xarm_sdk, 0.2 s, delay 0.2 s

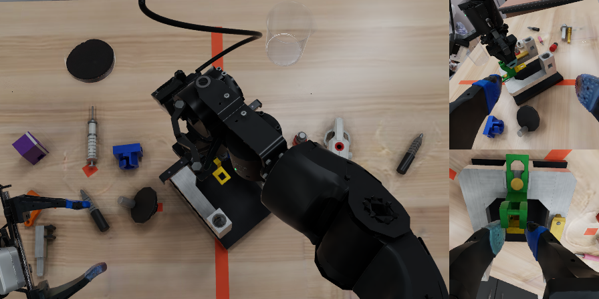R 341 4 95, -5 0 -100, 62 -78 -2, 20. L 223 148 197, 27 -95 -16, -93 -21 -30, 69. Camera 129 -4 816, 30 -1 -95, -4 -100 0
right.set_servo_cartesian([340.9, 4.0, 95.0, -178.6, 2.2, 38.3])
right.set_gripper_position(178)
left.set_servo_cartesian([223.3, 147.9, 196.7, -117.1, -70.0, -138.6])
left.set_gripper_position(616)

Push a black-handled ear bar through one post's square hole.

right.set_servo_cartesian([341.4, 2.9, 103.3, -178.6, 2.3, 38.3])
right.set_gripper_position(315)
left.set_servo_cartesian([223.1, 147.8, 196.6, -117.0, -70.0, -138.6])
left.set_gripper_position(629)
